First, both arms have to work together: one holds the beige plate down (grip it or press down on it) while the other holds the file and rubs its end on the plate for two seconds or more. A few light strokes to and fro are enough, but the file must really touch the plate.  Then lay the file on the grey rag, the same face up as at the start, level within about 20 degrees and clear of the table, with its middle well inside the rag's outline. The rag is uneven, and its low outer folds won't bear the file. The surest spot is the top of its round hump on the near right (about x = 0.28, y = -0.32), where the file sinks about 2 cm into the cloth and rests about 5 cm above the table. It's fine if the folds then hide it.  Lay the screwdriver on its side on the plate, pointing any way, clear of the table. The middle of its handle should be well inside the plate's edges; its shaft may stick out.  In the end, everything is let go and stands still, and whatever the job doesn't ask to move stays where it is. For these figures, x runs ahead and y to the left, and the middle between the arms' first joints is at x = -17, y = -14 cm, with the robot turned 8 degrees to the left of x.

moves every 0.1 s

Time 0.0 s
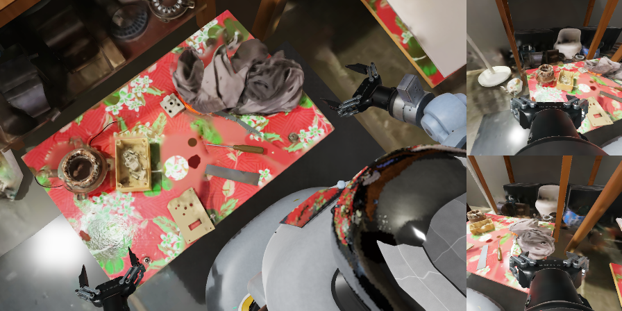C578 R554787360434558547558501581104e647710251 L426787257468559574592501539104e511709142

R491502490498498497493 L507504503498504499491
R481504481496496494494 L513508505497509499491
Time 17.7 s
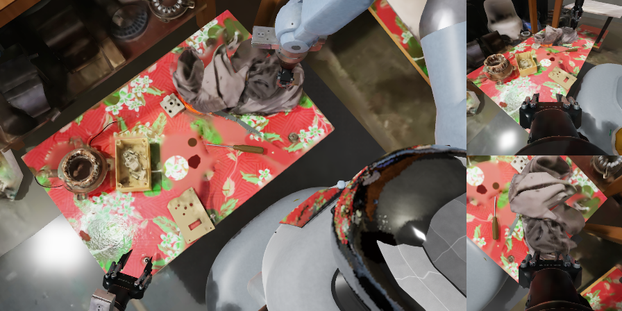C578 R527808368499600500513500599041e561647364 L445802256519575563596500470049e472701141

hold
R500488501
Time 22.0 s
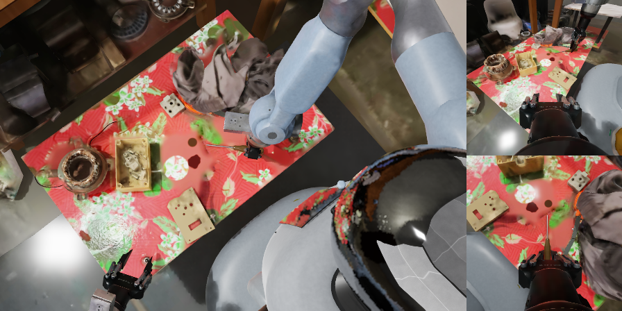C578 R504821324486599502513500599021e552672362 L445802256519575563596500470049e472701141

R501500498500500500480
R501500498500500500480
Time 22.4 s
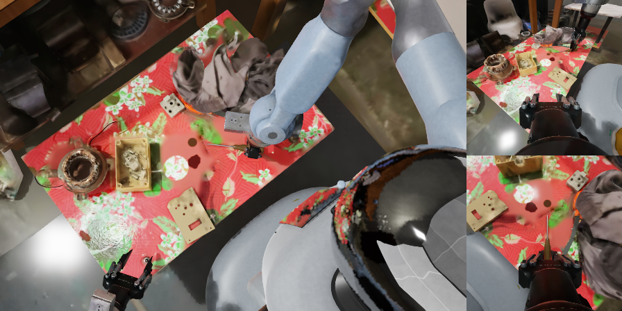C578 R505821325486599503513499599021e552673362 L445802256519575563596500470049e472701141

R501500497
R500500497
R500500497
R500501498
R500501498
R500500498
R500500498
R500500498
R500500498
R500500498
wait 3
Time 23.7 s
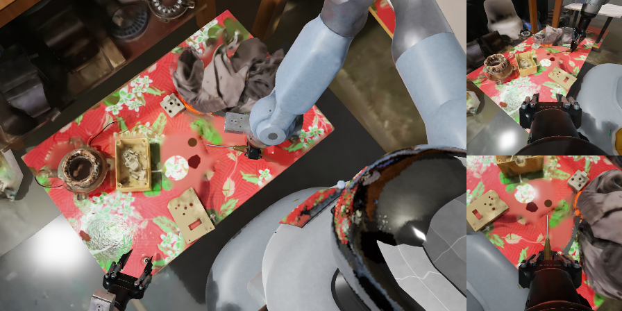C578 R505821324486599503513499599021e552673362 L445802256519575563596500470049e472701141

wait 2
R498489497
R495478494
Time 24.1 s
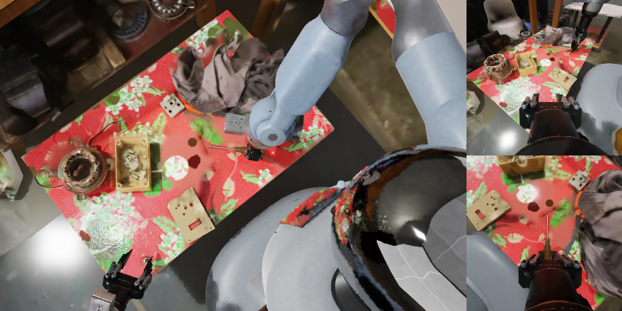C578 R505818323487599502513500599021e552672362 L445802256519575563596500470049e472701141

R485479487
R479487479e494507497
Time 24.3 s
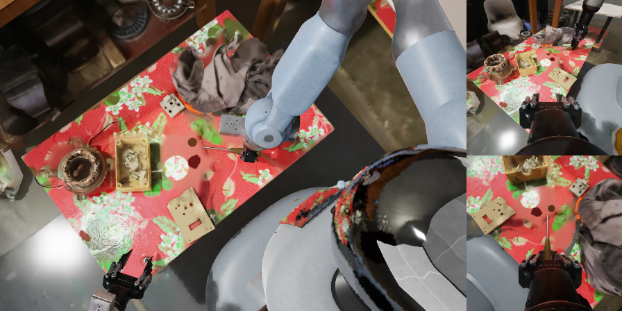C578 R501814320487599503514499599021e551670362 L445802256519575563596500470049e472701141

R478492475500500500490e494514496
R479494474
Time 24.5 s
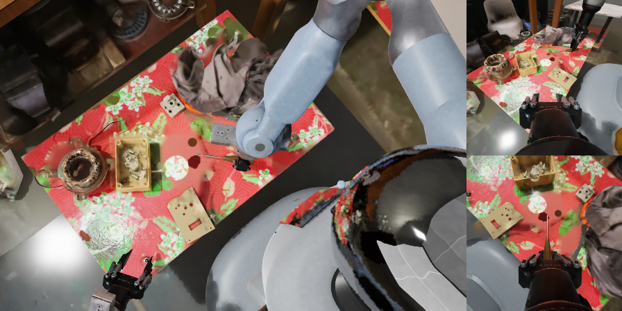C578 R497813314487599502514499599021e549673360 L445802256519575563596500470049e472701141

R476493474
R477494477500501500490
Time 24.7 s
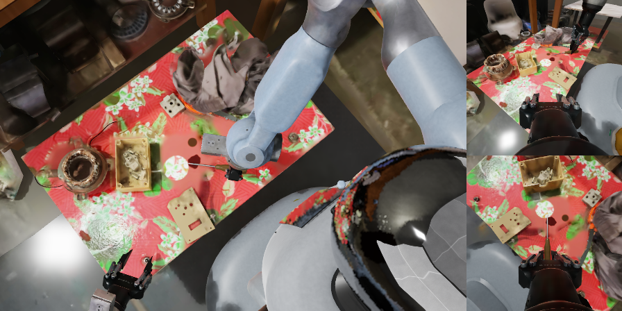C578 R492811309487599502514500599021e545675358 L445802256519575563596500470049e472701141

R477497477e495523493
R476499477e497530492
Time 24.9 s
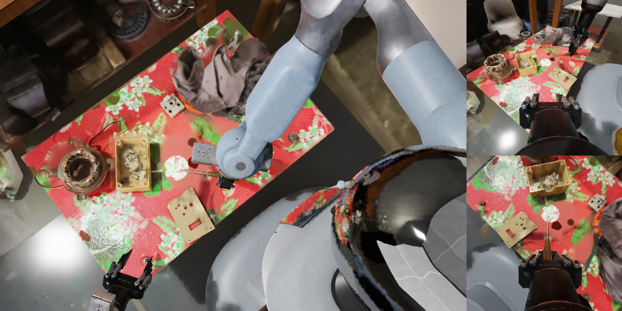C578 R488811304487599503514499599021e543679357 L445802256519575563596500470049e472701141

R479499478
R478501479
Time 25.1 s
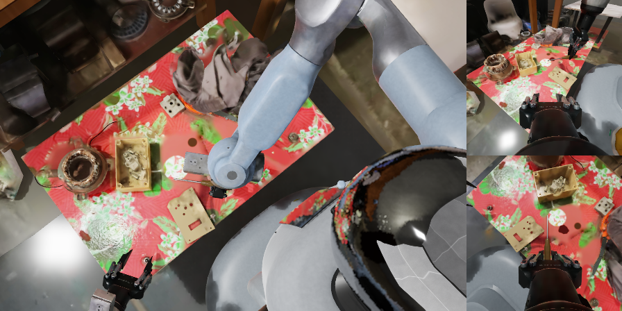C578 R484811299487599502515500599021e541684354 L445802256519575563596500470049e472701141

R477504478500501501490e490527486
R481504481e498529488
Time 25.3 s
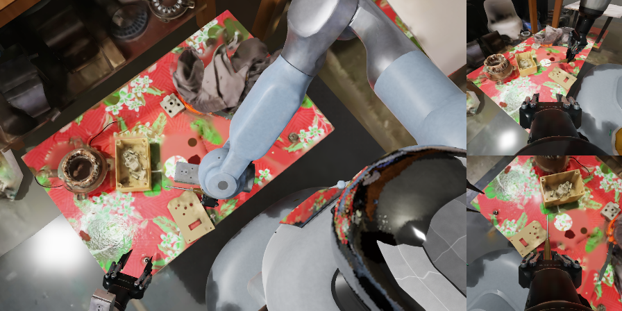C578 R479811294486599502515500599021e539688352 L445802256519575563596500470049e472701141

R483505481
R479504481
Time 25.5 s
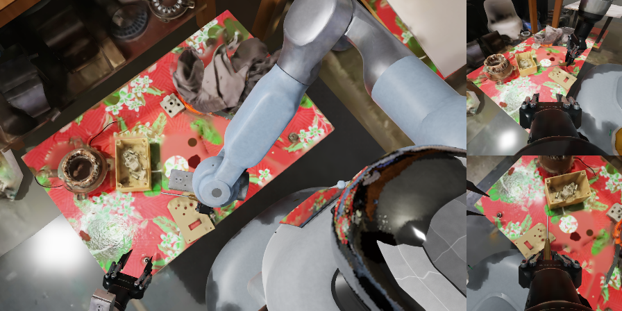C578 R476812289486599502515501599021e537693349 L445802256519575563596500470049e472701141

R481504482e492523483
R486506489e500526486
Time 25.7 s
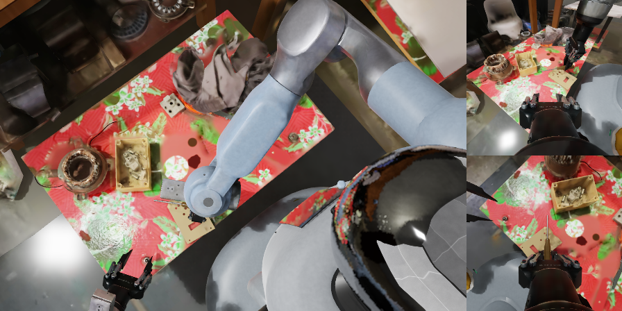C578 R472813285486599502515500599021e535697346 L445802256519575563596500470049e472701141

R489508490500502499490
R490507492
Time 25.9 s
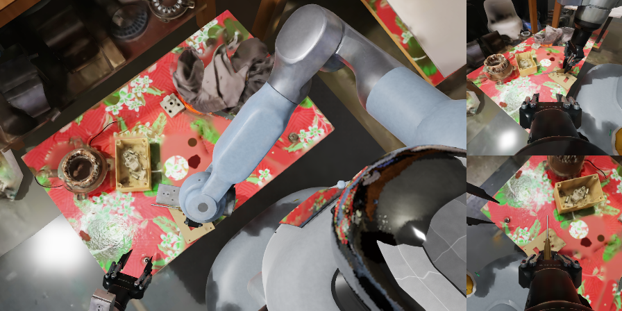C578 R470814283487599502516500599021e535700343 L445802256519575563596500470049e472701141

R492505495
R494504497e503514493
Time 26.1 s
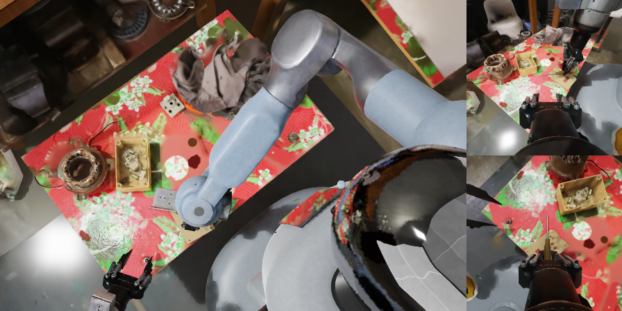C578 R469815281487599502516500599021e534702341 L445802256519575563596500470049e472701141

R496503499e507514495
R499505500
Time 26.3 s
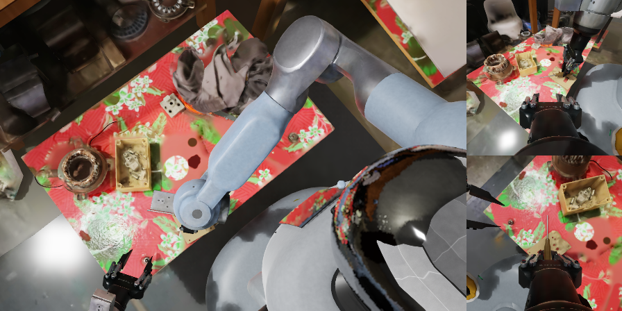C578 R468815280487599502516501599021e535704340 L445802256519575563596500470049e472701141

R500507505
R500508505
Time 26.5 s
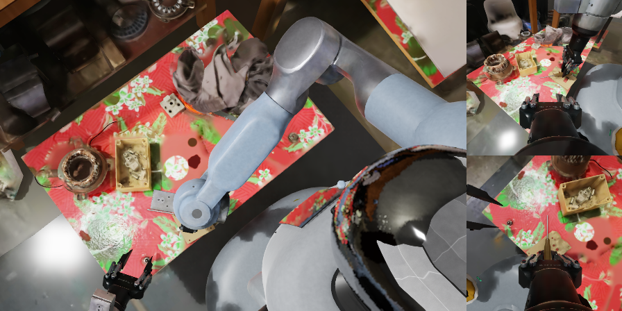C578 R468816281487599502516501599021e535705340 L445802256519575563596500470049e472701141

R500509503
R500506503e506509497
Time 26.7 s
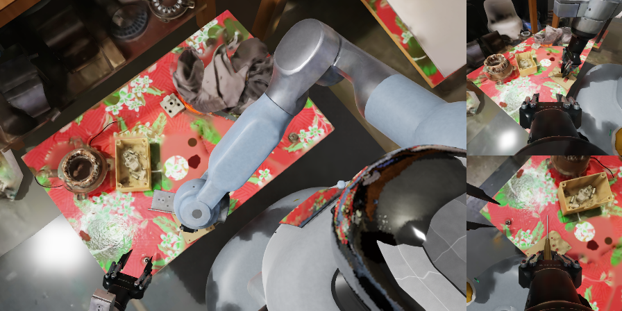C578 R468818281487599502516500599021e535706340 L445802256519575563596500470049e472701141

R500503503e506508499
R501502503
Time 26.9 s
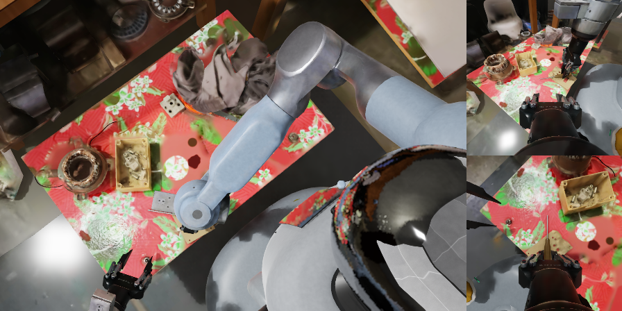C578 R468818280487599502516501599021e536708339 L445802256519575563596500470049e472701141

R500501504
R500501504
R500501504
R500501504
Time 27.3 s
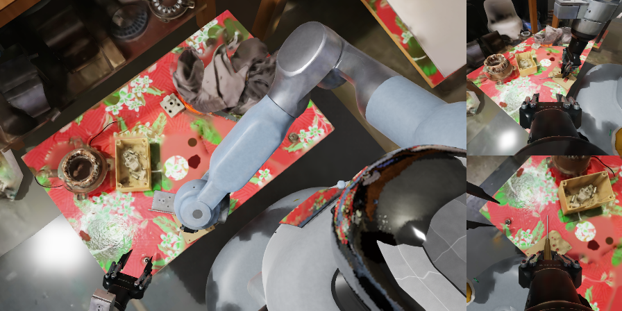C578 R468818281487599502516500599021e536708339 L445802256519575563596500470049e472701141

R500500503
hold
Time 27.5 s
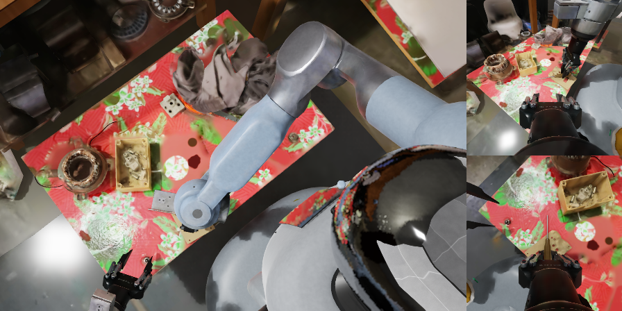C578 R468818281487599502516500599021e536708339 L445802256519575563596500470049e472701141

hold
R500500501500500500522
R500500501500500500522
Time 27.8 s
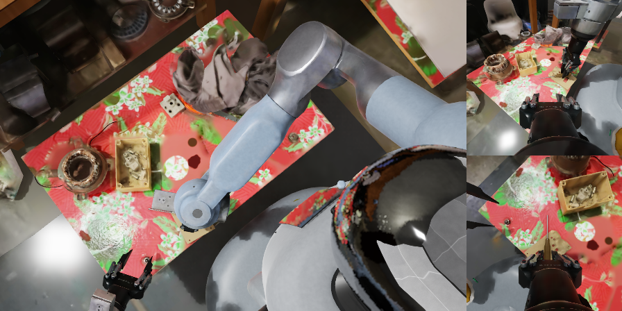C578 R468818281487599502516500599029e536708339 L445802256519575563596500470049e472701141

R500500501501500500519
R499500500501500500506
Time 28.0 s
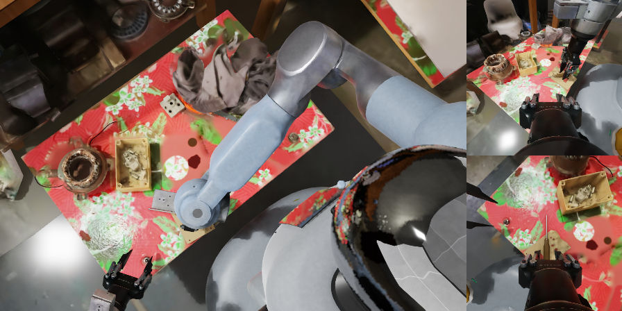C578 R468818282487599503517499599041e536708339 L445802256519575563596500470049e472701141

hold
hold
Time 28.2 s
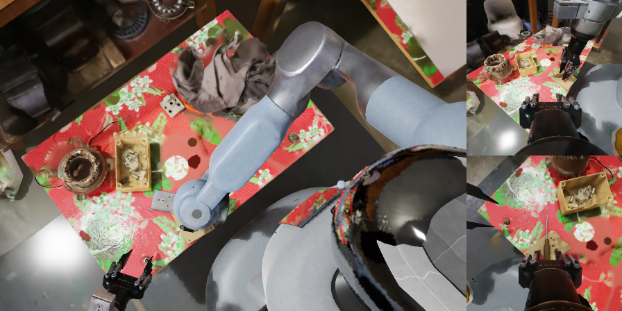C578 R468818282487599503516499599041e536708339 L445802256519575563596500470049e472701141

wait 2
R500489499
R500479500
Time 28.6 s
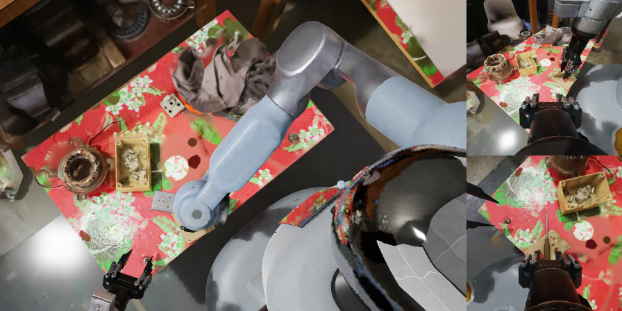C578 R469816281488599503517499599041e536707340 L445802256519575563596500470049e472701141

R506470506
R514467513
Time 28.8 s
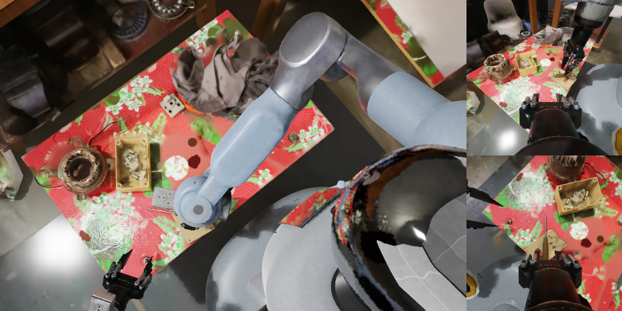C578 R471810283488599503517499599041e538704343 L445802256519575563596500470049e472701141

R524468519e527483527
R528470521e532481528
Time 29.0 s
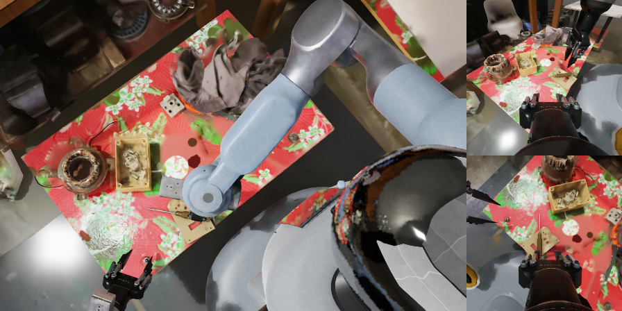C578 R476804288487599503517499598041e543701348 L445802256519575563596500470049e472701141

R526477517
R518482512
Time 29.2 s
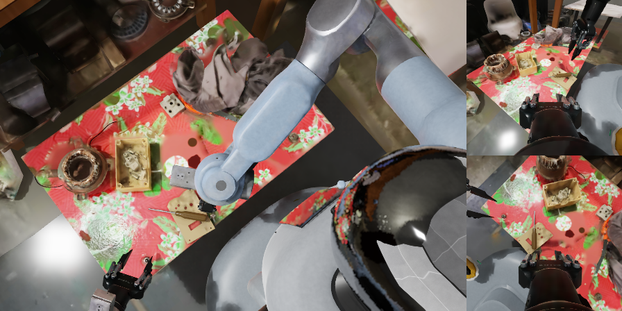C578 R480800292487599503517499599041e548698352 L445802256519575563596500470049e472701141

R509490505
R503496502e501491505
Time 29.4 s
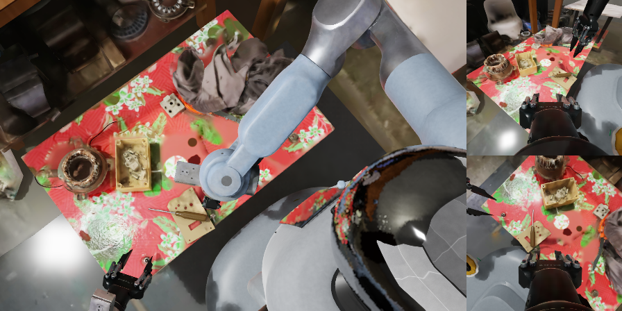C578 R482799293487599503517499599041e550696354 L445802256519575563596500470049e472701141

R501498499e498493502
hold
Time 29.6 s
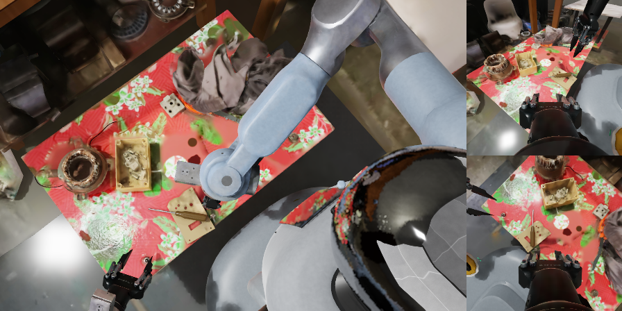C578 R482799293487599503517499599041e549695354 L445802256519575563596500470049e472701141

hold
hold
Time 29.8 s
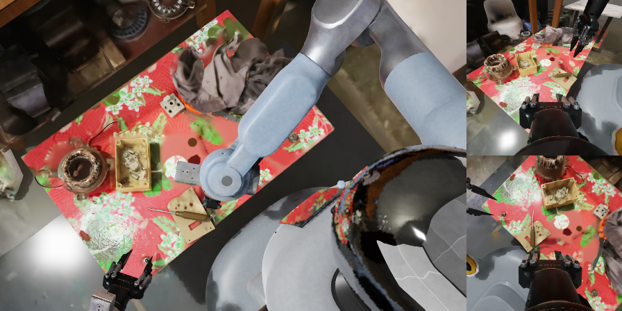C578 R482799293487599503517499599041e549695354 L445802256519575563596500470049e472701141

hold
hold
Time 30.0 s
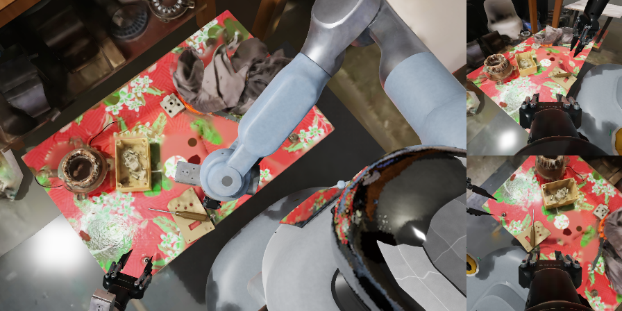C578 R482799293487599503517499599041e549695354 L445802256519575563596500470049e472701141

hold
hold
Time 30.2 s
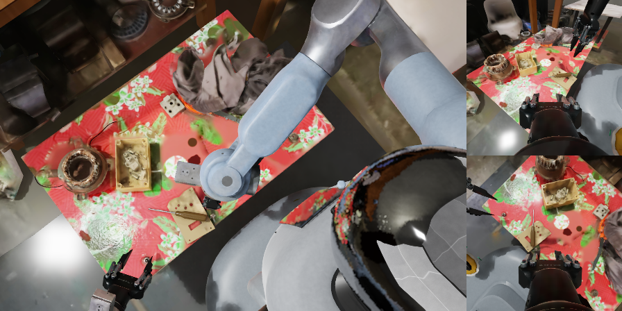C578 R482798293487599503517499599041e549695354 L445802256519575563596500470049e472701141

hold
hold
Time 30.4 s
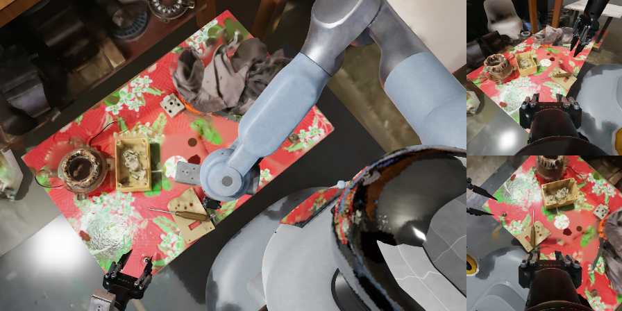C578 R482798292487599503517499599041e549695354 L445802256519575563596500470049e472701141

hold
hold
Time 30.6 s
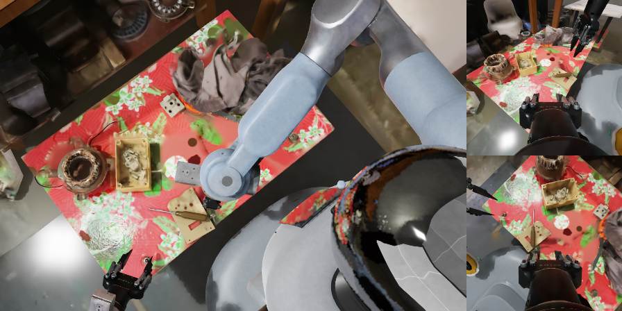C578 R482798292487599503517499599041e549695354 L445802256519575563596500470049e472701141

hold
hold
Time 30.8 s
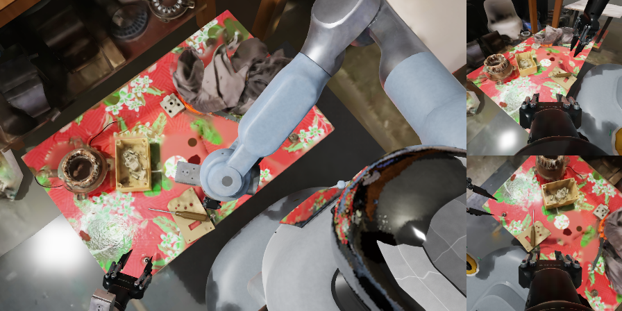C578 R482798292487599503517499599041e549695354 L445802256519575563596500470049e472701141

done
